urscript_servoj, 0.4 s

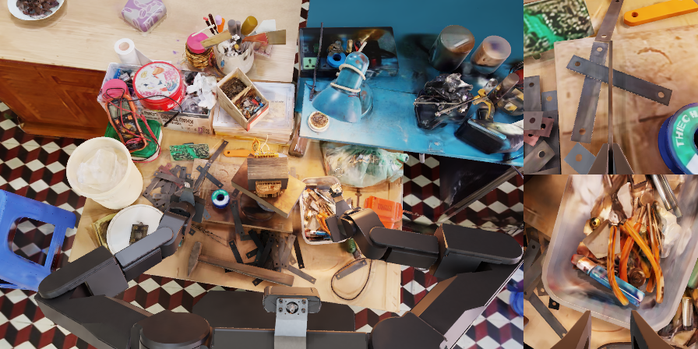R joints -57 48 85 -130 -77 -56 60, 328 -148 149, 20 23 -95, 40 -91 -13, 25. L joints 28 -54 -66 106 61 33 -20, 434 252 68, 73 -21 -65, -28 -96 -1, 3. Camera 49 50 1267, 35 0 -93, 3 -100 1
servoj([-0.9983, 0.8313, 1.4916, -2.2606, -1.3373, -0.9856, 1.0414]) # right
rq_move(192) # right
servoj([0.4951, -0.9439, -1.1524, 1.8442, 1.0567, 0.5690, -0.3473]) # left
rq_move(248) # left

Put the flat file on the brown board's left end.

servoj([-0.9219, 0.7828, 1.5066, -2.1456, -1.3285, -0.9290, 0.9592]) # right
rq_move(189) # right
servoj([0.4834, -0.9236, -1.1602, 1.7981, 1.0522, 0.5511, -0.3109]) # left
rq_move(255) # left
